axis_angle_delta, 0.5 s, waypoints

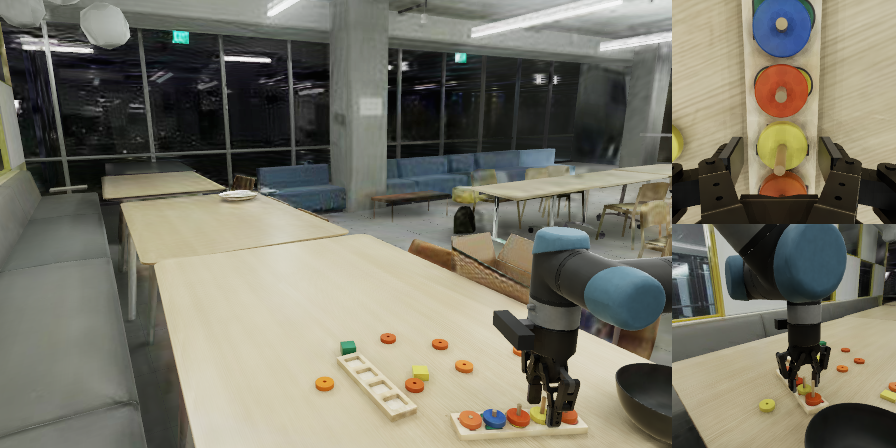R 409 -128 37, -1 1 -100, 76 -65 -1, 52. Camera 188 569 509, 70 -68 -23, -70 -71 -1

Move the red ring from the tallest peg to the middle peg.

position: -2.4 -2.7 3.0; rotation: -0.44 -0.89 0.15 0.2; gripper: 5.2
